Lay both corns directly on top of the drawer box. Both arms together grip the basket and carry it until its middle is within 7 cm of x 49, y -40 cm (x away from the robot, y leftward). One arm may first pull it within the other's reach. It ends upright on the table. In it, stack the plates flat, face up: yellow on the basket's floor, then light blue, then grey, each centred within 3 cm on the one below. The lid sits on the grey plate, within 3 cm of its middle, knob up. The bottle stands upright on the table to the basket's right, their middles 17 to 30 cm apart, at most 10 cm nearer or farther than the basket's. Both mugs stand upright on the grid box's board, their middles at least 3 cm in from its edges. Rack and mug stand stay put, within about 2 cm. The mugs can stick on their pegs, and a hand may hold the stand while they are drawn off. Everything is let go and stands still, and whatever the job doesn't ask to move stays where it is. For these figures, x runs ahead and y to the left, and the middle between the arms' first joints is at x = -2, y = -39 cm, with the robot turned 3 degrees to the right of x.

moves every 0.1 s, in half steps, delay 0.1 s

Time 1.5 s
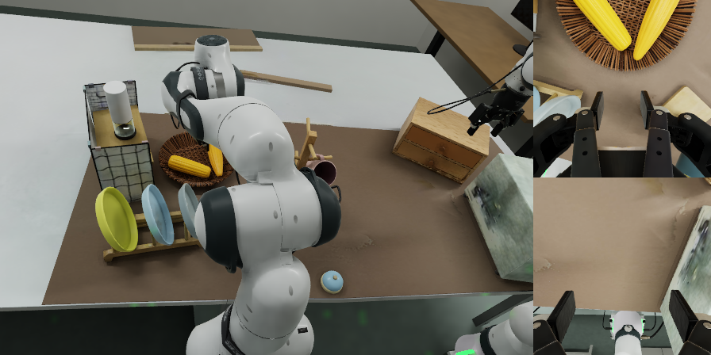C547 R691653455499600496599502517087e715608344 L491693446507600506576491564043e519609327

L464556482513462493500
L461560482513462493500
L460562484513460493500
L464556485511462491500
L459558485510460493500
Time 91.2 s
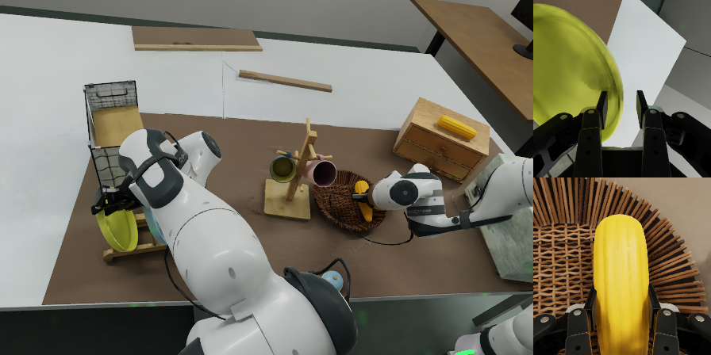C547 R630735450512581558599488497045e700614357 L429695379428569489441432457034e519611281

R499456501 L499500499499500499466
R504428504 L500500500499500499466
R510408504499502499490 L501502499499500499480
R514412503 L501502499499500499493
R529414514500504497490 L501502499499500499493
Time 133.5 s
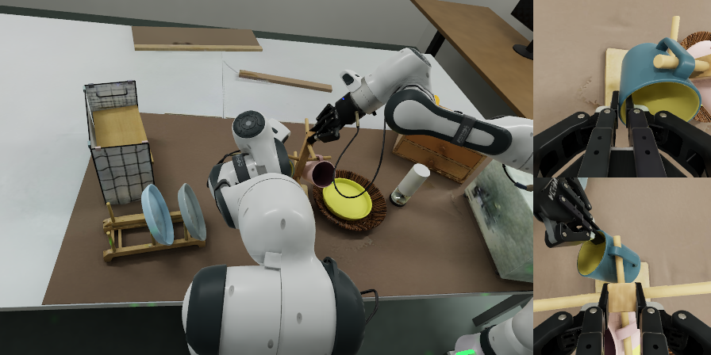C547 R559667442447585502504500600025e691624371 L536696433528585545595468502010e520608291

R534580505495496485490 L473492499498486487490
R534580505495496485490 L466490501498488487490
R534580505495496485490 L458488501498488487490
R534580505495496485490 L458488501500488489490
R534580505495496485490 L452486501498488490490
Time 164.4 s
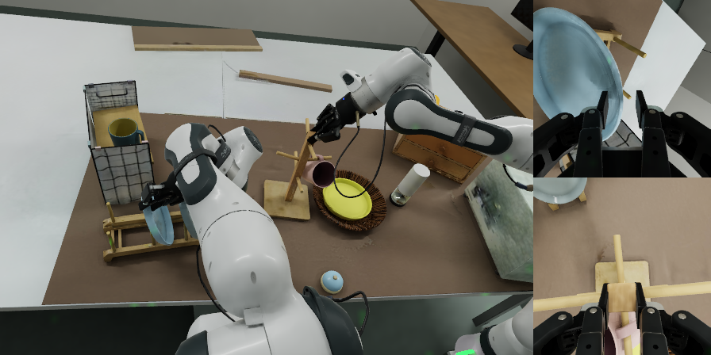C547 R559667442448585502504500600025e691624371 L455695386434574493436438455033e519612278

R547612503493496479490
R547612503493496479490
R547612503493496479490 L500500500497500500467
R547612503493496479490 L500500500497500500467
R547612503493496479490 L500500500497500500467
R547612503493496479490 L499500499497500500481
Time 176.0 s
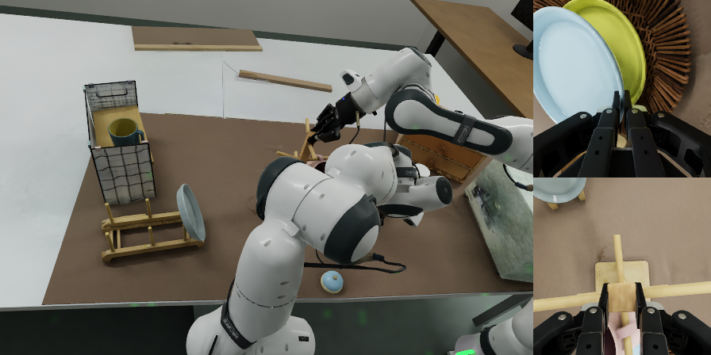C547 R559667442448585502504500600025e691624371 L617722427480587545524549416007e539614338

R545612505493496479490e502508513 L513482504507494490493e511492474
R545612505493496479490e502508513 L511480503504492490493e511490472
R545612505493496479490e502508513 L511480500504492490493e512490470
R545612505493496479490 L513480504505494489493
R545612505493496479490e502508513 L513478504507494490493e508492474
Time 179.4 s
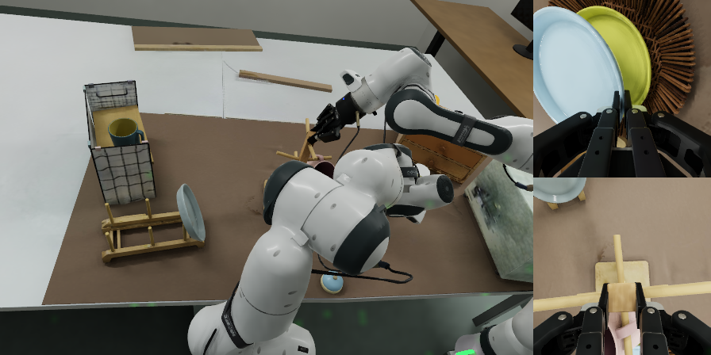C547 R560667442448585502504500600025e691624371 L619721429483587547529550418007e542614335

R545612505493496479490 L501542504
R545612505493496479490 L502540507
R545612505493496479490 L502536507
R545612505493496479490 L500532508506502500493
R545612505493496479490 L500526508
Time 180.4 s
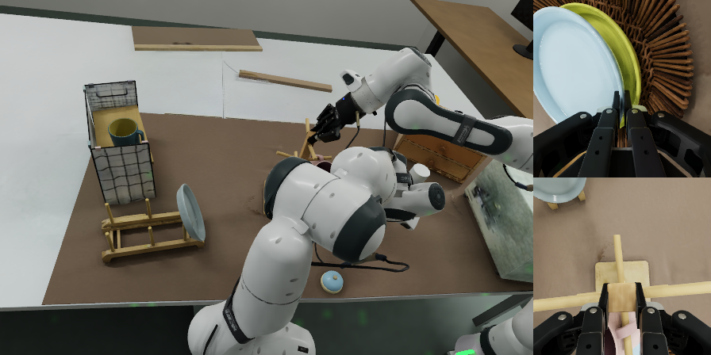C547 R560667442448585502504500600025e691624371 L619730429483587546529549418007e543616341

R545612505493496479490 L499512501
R545612505493496479490 L499508504504500501514
R545612505493496479490 L499506504504500501514
R545612505493496479490 L499506504504500501514
R545612505493496479490 L499506501503500500506
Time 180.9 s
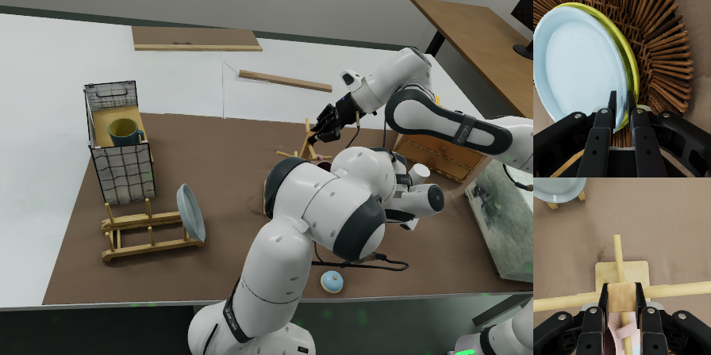C547 R560667442448585502504500600025e691624371 L619731429483587547528550418018e543617341

R545612505493496479490 L499506501
R545612505493496479490 L497506500
R545612505493496479490 L497504500
R545612505493496479490 L497504500
R545612505493496479490 L497504497
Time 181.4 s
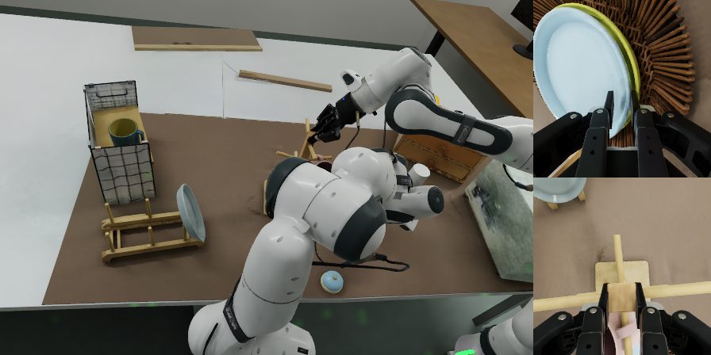C547 R560667442448585502504500600025e691624371 L619731429483586548528551419021e544617341

R545612505493496479490 L497504497
R545612505493496479490 L497504497
R545612505493496479490 L499504499
R545612505493496479490 L499504499
R545612505493496479490 L499504499
R545612505493496479490 L497504500
R545612505493496479490 L499502499
R545612505493496479490 L499502499
R545612505493496479490 L499502499
R545612505493496479490 L499502499
R545612505493496479490 L501484490
R545612505493496479490 L504464482
R545612505493496479490 L495440465500506511524
R545612505493496479490 L485420449502510521524
R545612505493496479490 L465414438503516534524
R545612505493496479490 L451414433505520544513
R545612505493496479490 L442422430504522548500
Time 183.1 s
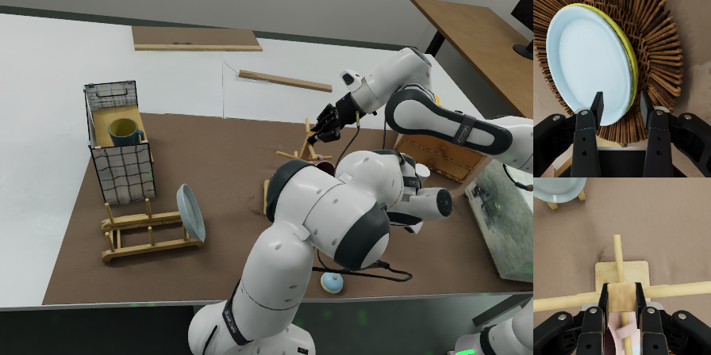C547 R560667442448585502504500600025e691624371 L618725425479584550520554418044e543614336

R545612505493496479490 L438428432504524551500
R545612505493496479490 L437432436504524551500
R545612505493496479490 L437432442504524551500
R545612505493496479490 L438432454505526552500
R545612505493496479490 L440430464507526554500
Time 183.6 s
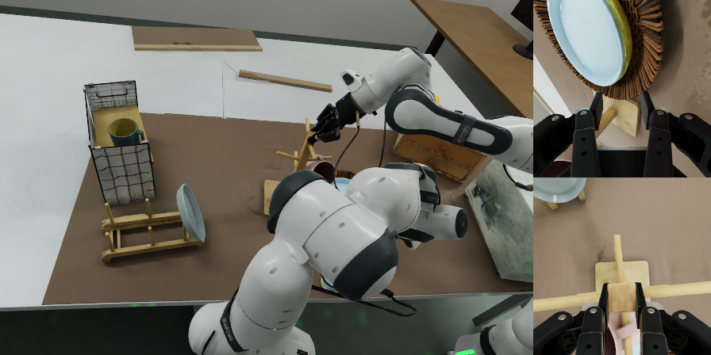C547 R560667442448585502504500600025e691624371 L610716416465575557493558419045e543610324

R545612505493496479490 L443430478507526554500
R545612505493496479490 L449430487507526554500
R545612505493496479490 L452430498507526554500
R545612505493496479490 L453432508507526554500
R545612505493496479490 L456432519505526555500
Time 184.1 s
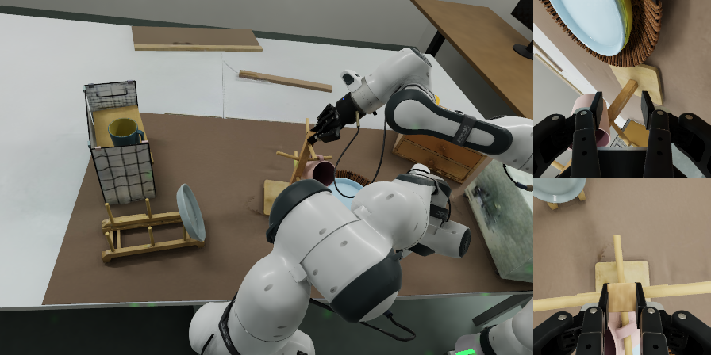C547 R560667442448585502504500600025e691624371 L601708414455560566464556425045e542609317

R545612505493496479490 L459432528505526555500
R545612505493496479490 L464430537505526555500
R545612505493496479490 L464430546505524555500
R545612505493496479490 L461430552505524555500
R545612505493496479490 L460432556505522555500
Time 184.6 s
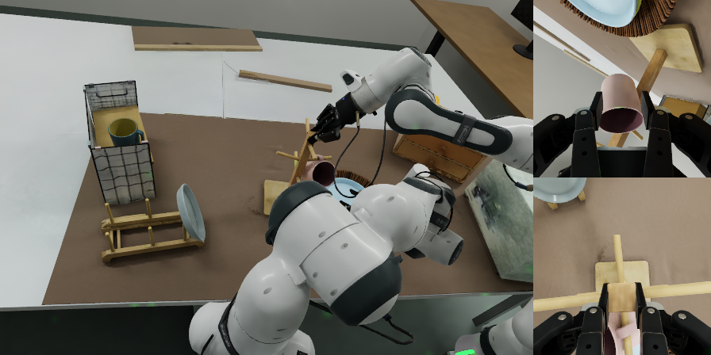C547 R560667442448585502504500600025e691624371 L596700422452543576438544436045e542609316

R545612505493496479490 L461436557505522552500
R545612505493496479490 L464436554505520552500
R545612505493496479490 L472448534504514540500
R545612505493496479490 L482460516502508527500
R545612505493496479490 L489468503500502517500
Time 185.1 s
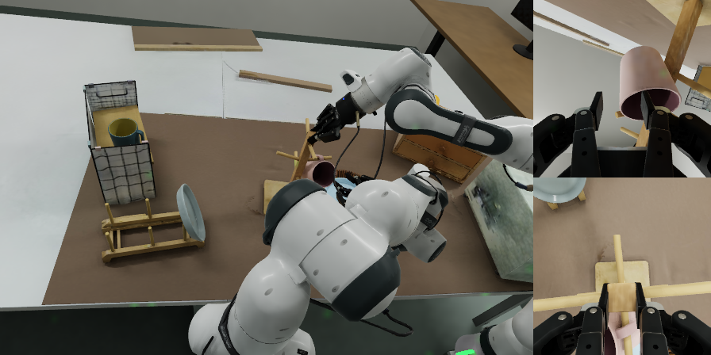C547 R560667442448585502504500600025e691624371 L591693432454529584421528446045e541609317

R545612505493496479490 L493470499500500511500
R545612505493496479490 L494470497500500511500
R545612505493496479490 L494470497502500510500
R545612505493496479490 L494472497502500507500
R545612505493496479490 L494480497
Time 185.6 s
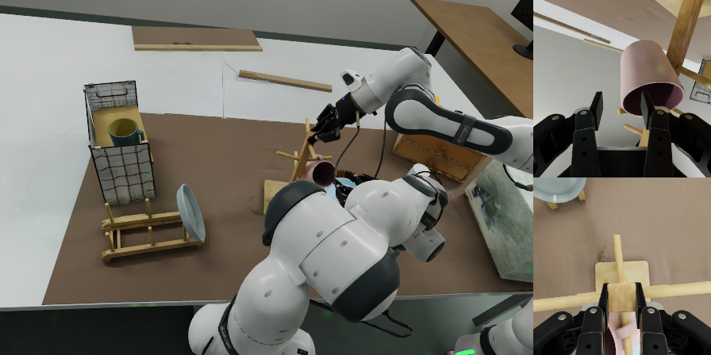C547 R560667442448585502504500600025e691624371 L590691432454527584419525447045e541609316

R545612505493496479490 L497488497
R545612505493496479490 L497498497
R545612505493496479490 L499504496
R545612505493496479490 L497508497
R545612505493496479490 L499506499
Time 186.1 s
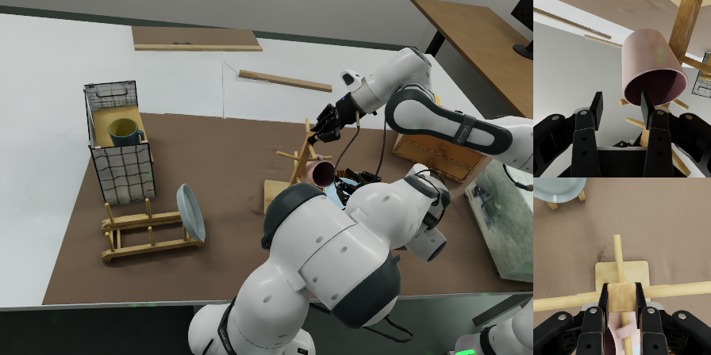C547 R560667442448585502504500600025e691624371 L590689432453525585418523448045e540608315

R545612505493496479490 L499504499
R545612505493496479490
R545612505493496479490
R545612505493496479490
R545612505493496479490
R545612505493496479490
R545612505493496479490
R545612505493496479490
R545612505493496479490
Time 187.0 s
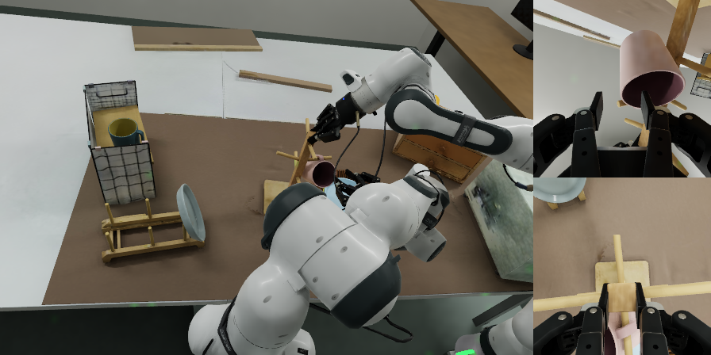C547 R560667442448585502504500600025e691624371 L589689432453526584418523447045e540608315

R545612505493496479490
R545612505493496479490
R545612505493496479490
R545612505493496479490 L495504514
R545612505493496479490 L488508527
R545612505493496479490 L482510539
R545612505493496479490 L481512546500502497500
R545612505493496479490 L488514547500506497500
R545612505493496479490 L494514544500506497500
R545612505493496479490 L498514540500506497500
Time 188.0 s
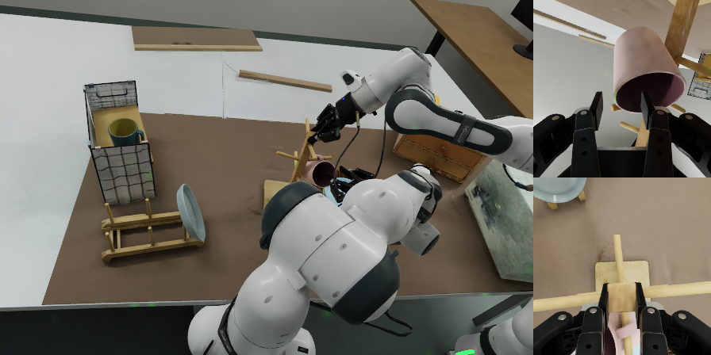C547 R560667442448585502504500600025e691624371 L585690436451526583420524445045e540608316

R545612505493496479490 L501512537501506499500
R545612505493496479490 L503512537501508499500
R545612505493496479490 L503512537501508499500
R545612505493496479490 L502514535501506499500
R545612505493496479490 L503512531501506499500
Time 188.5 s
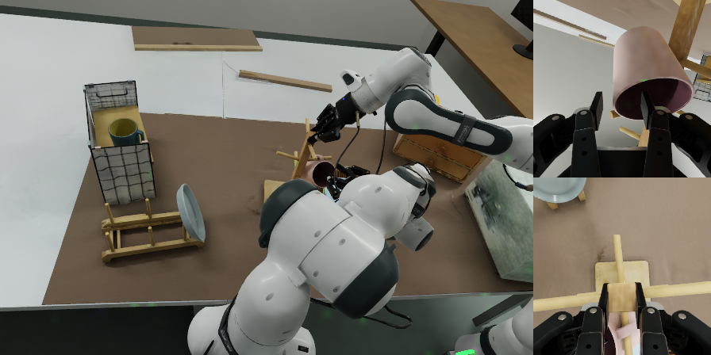C547 R560667442448585502504500600025e691624371 L583691439452526583420524446045e540608317

R545612505493496479490 L508510527500506500500
R545612505493496479490 L509508522500506500500
R545612505493496479490 L510508521500506500500
R545612505493496479490 L509506520500506500500
R545612505493496479490 L509508520500506500500
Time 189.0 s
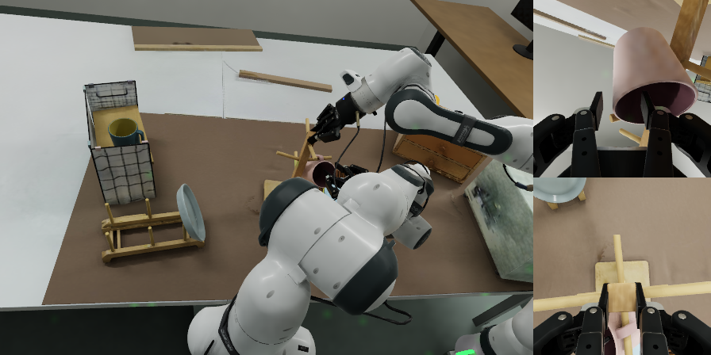C547 R560667442448585502504500600025e691624371 L583691440452526583420525446045e540609319

R545612505493496479490 L507508518
R545612505493496479490 L504506513
R545612505493496479490 L504504507
R545612505493496479490
R545612505493496479490
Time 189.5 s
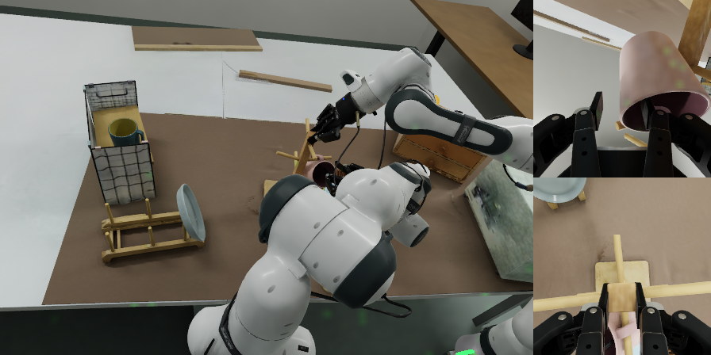C547 R560667442448585502504500600025e691624371 L583693443454527584419524447045e540609321

R545612505493496479490 L501498496
R545612505493496479490 L500498497
R545612505493496479490 L500498497
R545612505493496479490 L500498497
R545612505493496479490 L500498497
R545612505493496479490 L500498497
R545612505493496479490 L500498497
R545612505493496479490 L500498497
R545612505493496479490 L500498497
R545612505493496479490 L500498497
R545612505493496479490 L500498497
R545612505493496479490 L499498496
R545612505493496479490 L499498496
R545612505493496479490 L497498497
R545612505493496479490 L497498497
R538608501491496480490 L497498497
R531606497493496482490 L497498497
R525604494493494485490 L497500497
R525604494493494485490
R520602491493494485490
R515602490493494487490
R510600487491494489490
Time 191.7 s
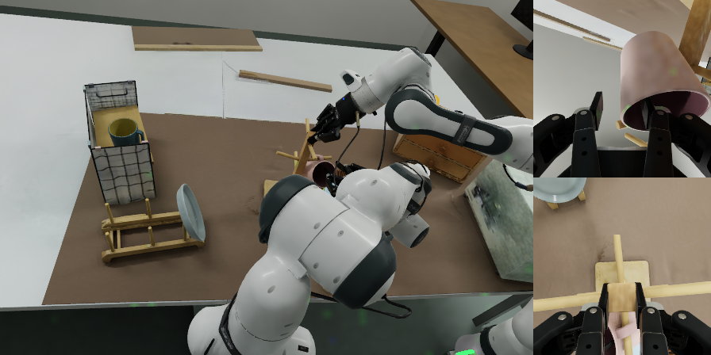C547 R560667442448585502504500600025e691624371 L584692442454526585418525448045e540609320

R504598484491494489490
R504598484491494489490
R504598484491494489490 L500500500500500500460
R504598484491494489490 L500500500500500500460
R504598484491494489490 L500500500500500500460
R504598484491494489490 L500500500500500500470
R504598484491494489490 L500500500500500500484
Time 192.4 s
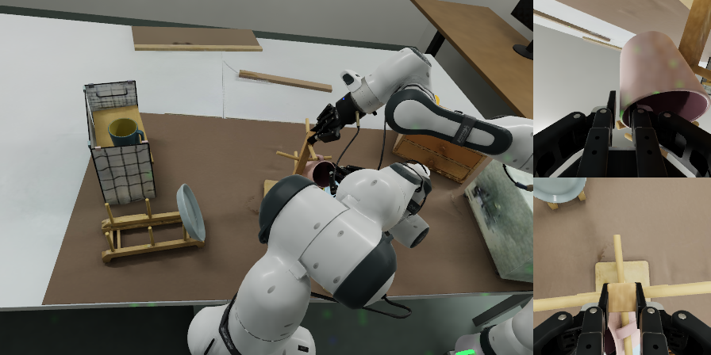C547 R559667442448585502504500600025e691624371 L584692443454526585418525448011e540609320

R505598486491494489490 L499502499500500500490
R505598486491494489490 L499502499500500500490
R505598486491494489490 L499502499500500500490
R505598486491494489490
R505598486491494489490
R505598486491494489490
R505598486491494489490
R505598486491494489490
R505598486491494489490
R505598486491494489490
R505598486491494489490
R505598486491494489490
R505598486491494489490
R505598486491494489490
R505598486491494489490
R505598486491494489490 L504498496497502503490
R505598486491494489490 L508494491497506506490
R505598486491494489490 L515492490494508509490
R505598486491494489490 L522492488495510511490
R505598486491494489490 L530492490495510511490
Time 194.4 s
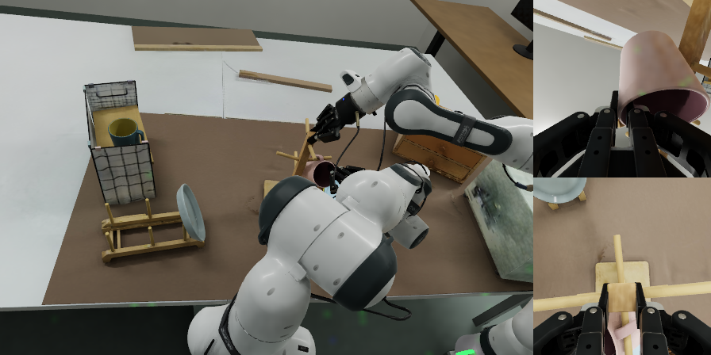C547 R559667442448585502504500600025e691624371 L584692442454526585417524449011e540609320

R505598486491494489490 L534492491495510511490
R505598486491494489490 L539492494495510511490
R505596486491494489490 L544492495494508509490
R505596486491494489490 L545492496494508509490
R505598486491494489490 L548492496494508509490
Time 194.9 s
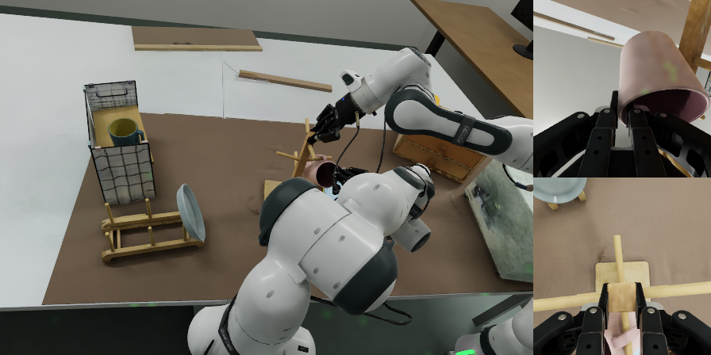C547 R559667442448585502504500600025e691624371 L586691441456525586415520451011e540609318

R505596486491494489490 L552494498494508509490
R505596486491494489490 L554494499494508509490
R505596486491494489490 L552496500493506507490
R505596486493494490490 L554496502493506507490
R505596486493494490490 L552500503493506507490
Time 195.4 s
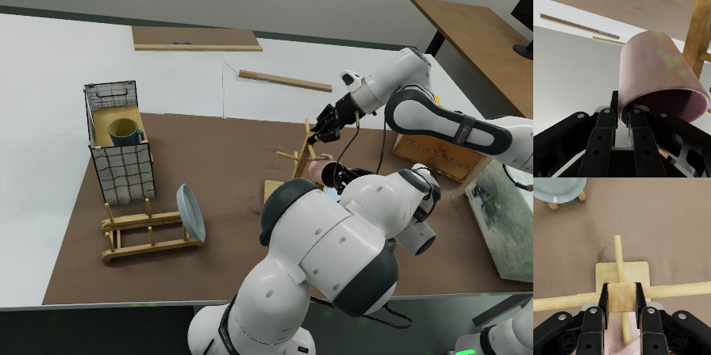C547 R559667442448585502504500600025e691624371 L590689440458523588413517454011e540609318

R505596486493494490490 L551502505493504507490
R505596486493494490490 L545504505492504506490
R505596486493494490490 L545504508492502506490
R505596486493494490490 L544504506492502506490
R505596486493494490490 L543504508492502506490
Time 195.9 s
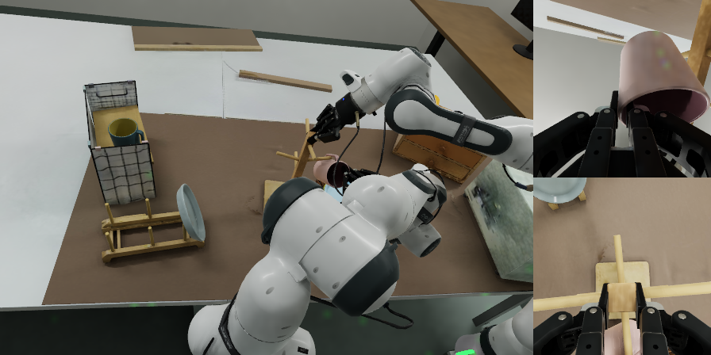C547 R559667442448585502504500600025e691624371 L594688439460523589411515456011e541609319

R505596486493494490490 L535504506493502504490
R505596486493494490490 L523498511494498506490
R505596486493494490490 L516490515496498504490
R505596486493494490490 L513488515497496506490
R505596486493494490490 L513486515497496506490
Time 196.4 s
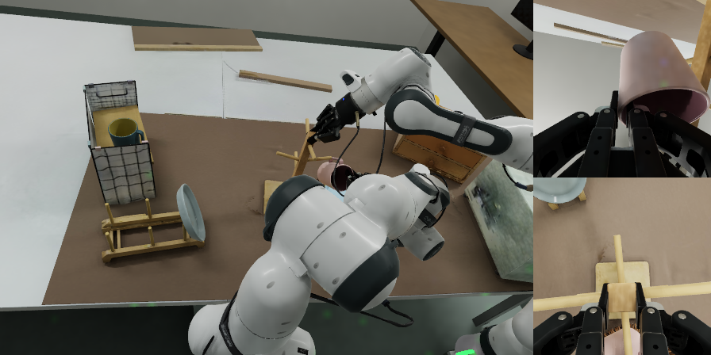C547 R559667442448585502504500600025e691624371 L597690438462524589410514458011e541609320

R505596486493494490490 L512490514496496504490
R505596486493494490490 L509496508
R505596486493494490490 L503502503
R505596486493494490490 L500502500
R505596486493494490490
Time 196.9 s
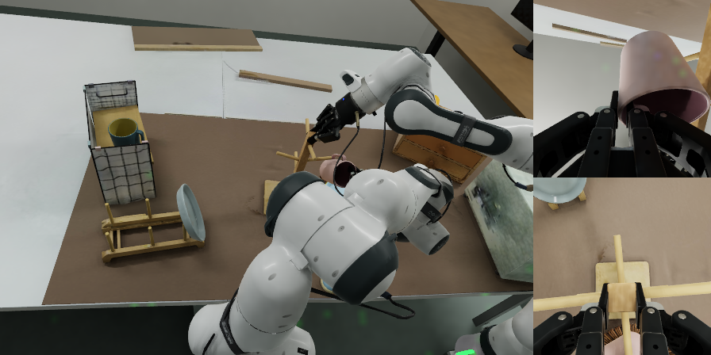C547 R559667442448585502504500600025e691624371 L599689440460525588411512456011e542610323

R505596486493494490490 L497498497
R505596486493494490490 L497496497
R505596486493494490490 L497496497
R505596486493494490490 L497496497
R505596486493494490490 L497496497
R505596486493494490490 L497496497
R505596486493494490490 L497496497
R505596486493494490490 L497496497
R505596486493494490490 L497496497
R505596486493494490490 L497498497
R505596486493494490490
R505596486493494490490
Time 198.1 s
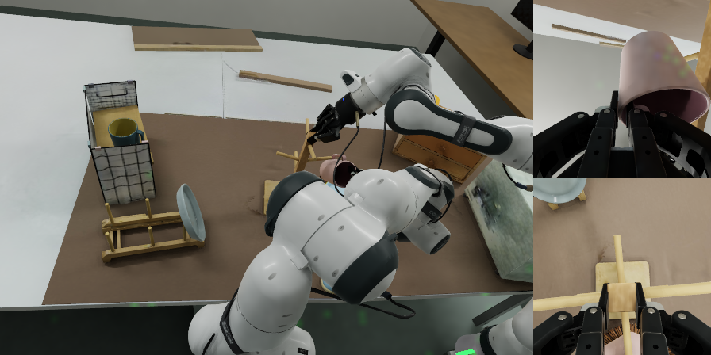C547 R559667442448585502504500600025e691624371 L599689440460525588411512456011e542610323

R505596486493494490490
R505596486493494490490
R505596486493494490490
R505596486493494490490
R505596486493494490490
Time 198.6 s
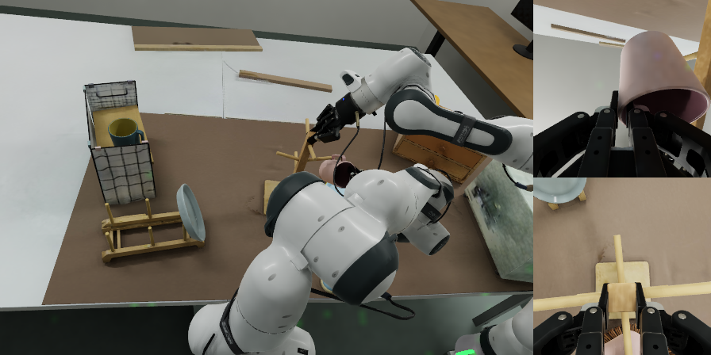C547 R559667442448585502504500600025e691624371 L599689440460525588411511456011e542610322

R505596486493494490490
R504576490494496492490 L511502488
R504554493496496493490 L522502477499500499490
R503534494497498497490 L522510449496498496490
R501514499499500499490 L516514426494494494490
R500500500500500500490 L506514422494494494490
L496512415494492494490
L489512411496490493490
